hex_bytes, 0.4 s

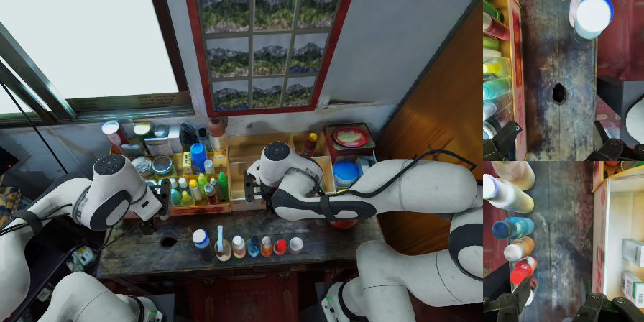R 88 946 419, 1 100 0, -7 0 100, 62. L -308 882 350, 3 100 0, 7 0 -100, 88. Camera 1179, -1 83 55, 100 2 0

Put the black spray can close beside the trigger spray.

8008008008008008004BB6E278F7E280A80180C00D
